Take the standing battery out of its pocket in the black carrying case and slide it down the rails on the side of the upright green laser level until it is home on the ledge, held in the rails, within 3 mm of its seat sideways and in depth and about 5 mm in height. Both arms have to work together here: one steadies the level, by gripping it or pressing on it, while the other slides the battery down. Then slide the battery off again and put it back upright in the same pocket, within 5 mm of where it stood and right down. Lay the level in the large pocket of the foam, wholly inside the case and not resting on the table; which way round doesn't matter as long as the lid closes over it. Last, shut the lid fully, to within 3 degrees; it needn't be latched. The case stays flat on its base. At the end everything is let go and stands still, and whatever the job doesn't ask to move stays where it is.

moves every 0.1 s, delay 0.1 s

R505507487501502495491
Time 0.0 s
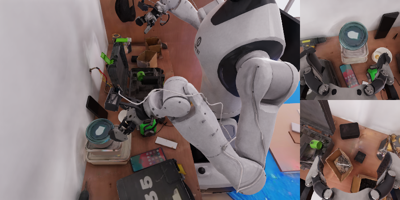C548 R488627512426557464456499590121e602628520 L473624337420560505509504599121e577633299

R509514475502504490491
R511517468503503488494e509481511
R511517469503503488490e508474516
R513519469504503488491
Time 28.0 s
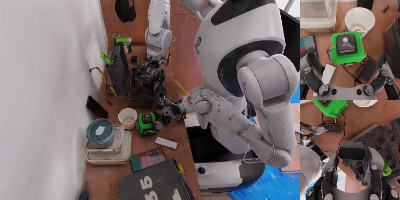C548 R506650408484596476417501556056e523551491 L504667372414551498499501600120e619640323

R510500512501517498490 L489510498500496501500e505505526
R509501512502517499490 L491511497500496500500
R509501512502517499490 L491509497
R510500512502517499490 L493503498
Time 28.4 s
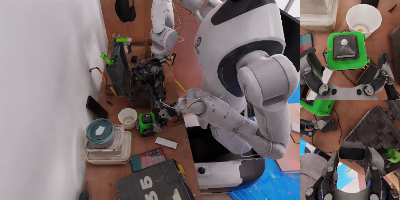C548 R508650414480596483435499576056e523553494 L501672372414551494494501600120e620642330

R509500512501517499490e501499501 L496499499e504500509
R509501511501516499490e505487495 L498497500e506499510
R506500514503517500490 L499498498
R506500515503517500490 L499498498
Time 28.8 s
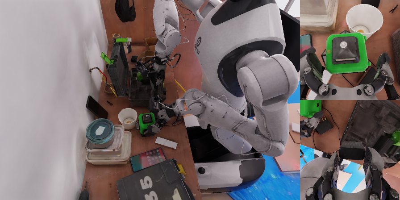C548 R512650419478597491457499590056e524551494 L500673371414551494493501600120e620643333

R505500516503516500490 L499497499
R505501516503515500490e510479488 L499497499
R504503516503515501490e508483489 L499497499
R502506517503513501490 L499497499e504499506
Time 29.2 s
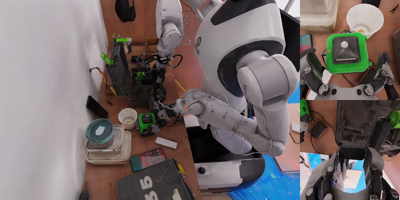C548 R515650424478598499481496598056e527543489 L500673371414551493493501600120e621642333

R502509517502511500490 L499497499e504499507
R500515517501506499490e506490492 L499497499
R498518517e506488490 L498497499
R497515517 L498497499
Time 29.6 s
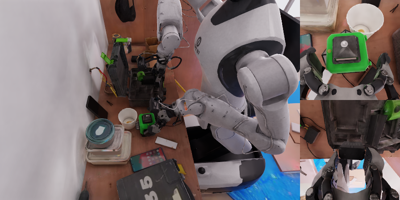C548 R515654430478598503493495600056e528540487 L500673371414551494493501600120e622642335

R499513511 L498497499
R501513505e501492483 L499497500
R501512503e502489477 L499497500
R499507505 L499497499
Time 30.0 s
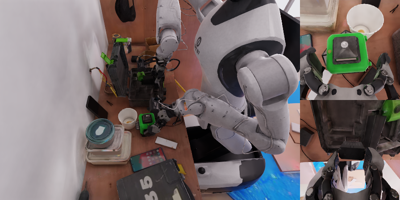C548 R514660433478598503493495600056e529538483 L500673371414550493493501600120e622642335

R499505503 L499497500
R500506501e501495487 L499498500
R501507501e501495484 L499498500
R500506503 L499498500
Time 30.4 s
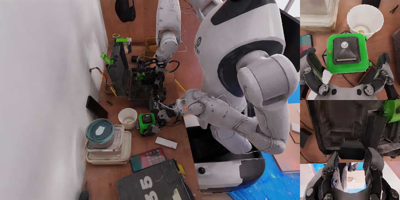C548 R514662434478598504493495600056e529537478 L500673371414550493493502600120e622642335

R499506502 L499498500
R500506501 L499498500
R501504501 L499498500
R501502500e501498494
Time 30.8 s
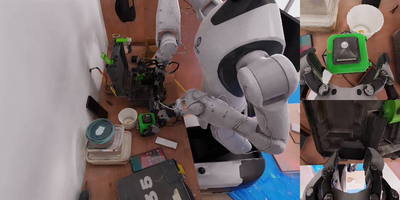C548 R514664434478597504493494600056e528537476 L500673371414550493493501600120e622642335

Re501497494
hold
hold
hold
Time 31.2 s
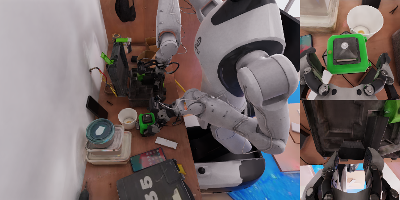C548 R514664434478597504493494600056e529536475 L499672371414550493493501600120e622642335

hold
R501502501499501501490 L500500500500500500485
R503504501 L500500500500500500485
R504505501 L500500500500500500474
R503506500 L500500500500500500482
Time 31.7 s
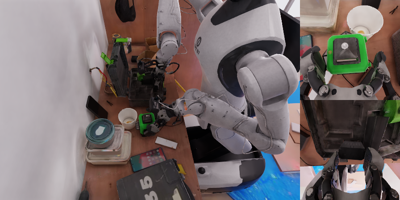C548 R514665434477597504494495600056e528537475 L499672371414550493493501600104e622642335

R501506500 L500500500501500500473
R501505500 L500501500500500500475
R499503499 L501501499500500500475
R498502498 L501501499500500500476
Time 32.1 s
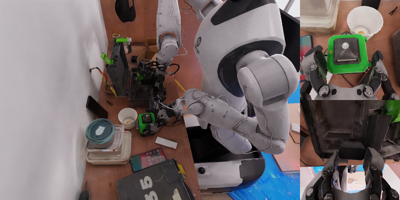C548 R514667434477597504494495600056e527538474 L499672371413550494493501600098e622642334

R498502498 L504501499500504499490
R498501498 L507501498500508499490
R501502499498500503490 L508502496499510500490
R503503501496500507490 L509502495499510500490
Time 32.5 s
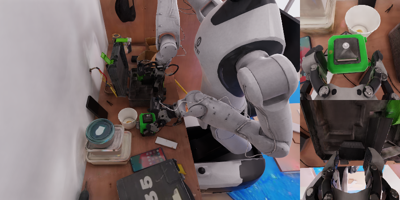C548 R513667434476597503494495600056e527538474 L501672372413550501501500600097e623641330

R506503502495500508490 L507502496499512499490
R506503502495500507490 L505502497499513499490
R507503502496500507490 L503502496499513500490
R507503502496500507490 L503502496499512500490
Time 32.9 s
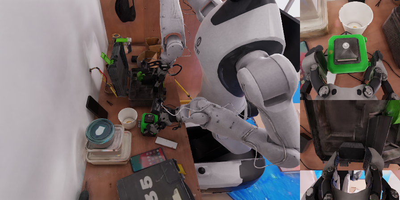C548 R514668434465594497495501600056e526540474 L503672372415550517519500598097e624637319

R506503502497500504490 L502502495499508500490
R505504502 L502502496499509500490
R503504501 L502502497499512499490
R502503501 L502502496499513499490
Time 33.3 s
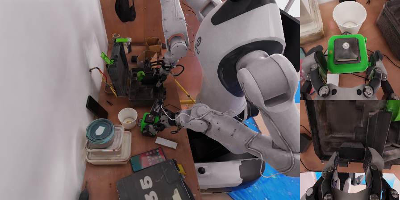C548 R516669435460592494495504600056e524541474 L503672372418549530534500594097e622633311

R502502500 L501502496498513500490
R502501500 L500502496498513501490
L500502496499514500490
L500502495499514500490
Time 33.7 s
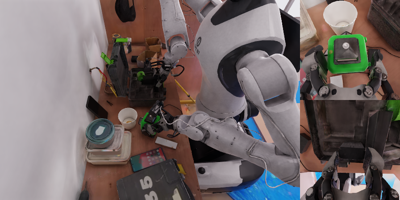C548 R516669435460592494495504600056e524542474 L504672372426549546553500585097e618629303

L499502494498513500490
L498502495498507500490
L498502495
L499502497
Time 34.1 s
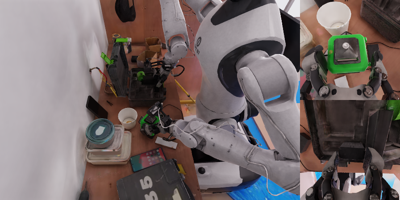C548 R516670435460592494495504600056e524542474 L504672372433550556565501576097e614626297

L499502497
L499502497
L499502497
L499502497
L500502497
L500502497
L500502498
L500502499
L501502499
L501502499
L501502499
L501502499
L501502499
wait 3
R500506500 L500501499500500500514
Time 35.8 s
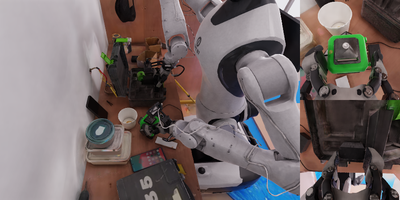C548 R516670435460592494495504600056e524542474 L504672371433550556564501576097e614626297

R500512500
R499512501501500493490 L501501500500500500522
R498508501502501487490 L501498503501500500514
R496505501502502486490 L509494496501500500508
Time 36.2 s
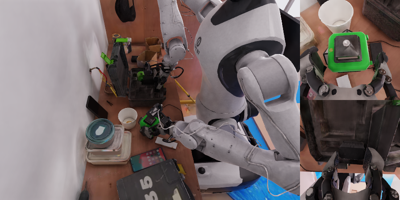C548 R517673435467594495495504600056e522544474 L504673370433550555564502577116e615625297

R496504501502502486490 L517489489
R496504502502502486490 L521486486
R496504502502502485490 L522484486
R497506502501502488490 L520477488
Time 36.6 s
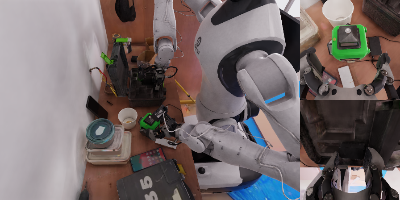C548 R516675435487599498497502600055e523544476 L510669365433550554564502577120e620617293

R499508502501502491490 L518470490
R499507502501501495490 L512475495
R498508502 L507476491
R497511502 L504472485500500499500
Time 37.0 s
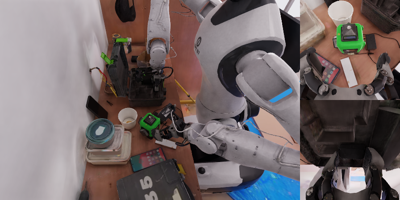C548 R516677435499600499498501600055e521546475 L516660360433551554564501577120e626606290

R497509502 L501478488
R497504502 L495480485499499499500
R496503501 L491478479499498498500
R496503501 L489478479498498499500
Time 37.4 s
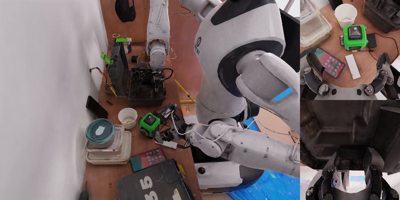C548 R516679435499600499498501600055e520548475 L515652352434553554564500577120e629601289

R496503501500501501514 L490478479498498499500
R496503501 L489476478498498499500
R498501502 L489478480498498499500
R499500503501500500493 L488479479498498499500
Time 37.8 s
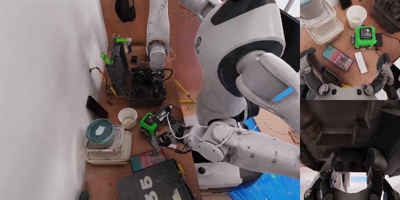C548 R515680434498600499499501600066e520548475 L511645342434557550561500579120e628600289

R499500503501500500491 L488479478
R499500502501500500494 L489480480499499500500
R499500502 L493487489
R499500502 L494488493499500500500
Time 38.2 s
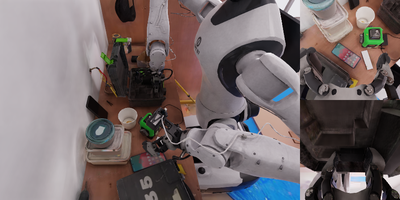C548 R515680435498600499498501600059e520548475 L507638334434559547559501581120e626599287

R499500502 L495489492
R499500502 L494488492500500500500
R499500502 L496490494
L497492496
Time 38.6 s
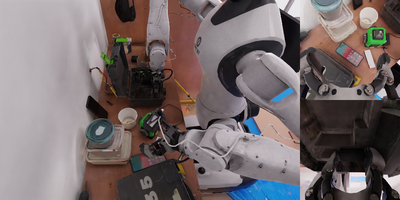C548 R515680435498600499498501600059e520548474 L505635329435561545558501582120e624599286

L497493497500500500500
L498494499
L498494499
L498495499
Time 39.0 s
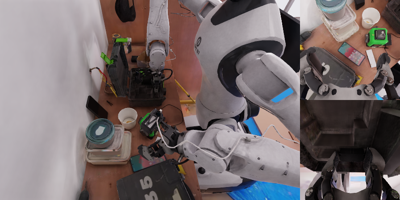C548 R515680435499600499498501600059e520548474 L504633327435562544557501582120e623599285

L498494499
L499495500
L499496502
L500497504
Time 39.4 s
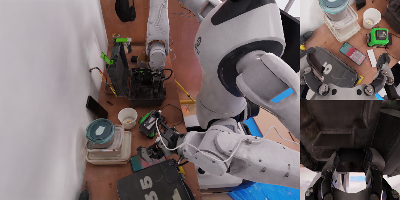C548 R515680435498600500499500600058e520548475 L503632325435562544557501582120e623599285

L500498504
L500498503
L501498504
L501498504
L501498504
L500498504
L500498504
L501498504
L501498504
L501498504
L501498504
R500486500 L501498504
R500471500 L500498503
R499460494499500500511
R498456488498500501511
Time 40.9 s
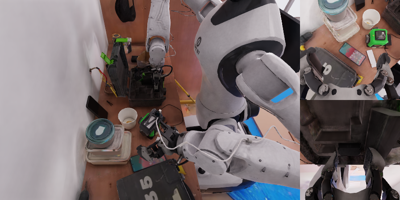C548 R515673436499600501499499600060e524543476 L503631326435561545557501582120e623599285

R496462480497496504523
R495469476497493506518
R496480475496490508515
R496488475496487511507
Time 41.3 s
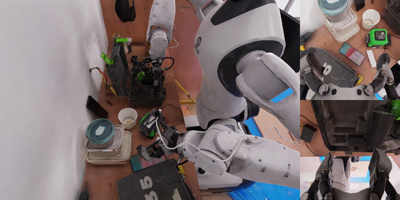C548 R513659430493600498494501600084e531534478 L503631326435561545558501582120e623599285

R498494476496486511508
R498496475495485511505
R497497476495486512507
R498498476495486512505
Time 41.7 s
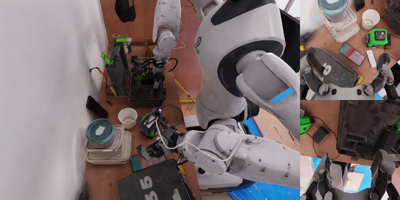C548 R509656421476597490474504597093e532532475 L503631326435561545558501582120e623599285

R500498475495485511507
R501499476496486511505
R503501476495487511508e491508491
R505503475494486511506e489511492
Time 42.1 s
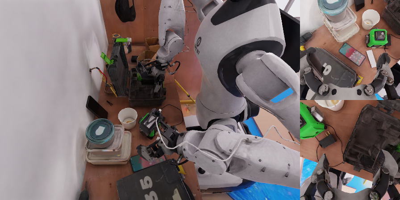C548 R506655412461589478456503590101e531533471 L503631326435561545558501582120e623599285

R508505475493487510507
R509506475493488510500
R512508477492489510505
R515510476491489510500
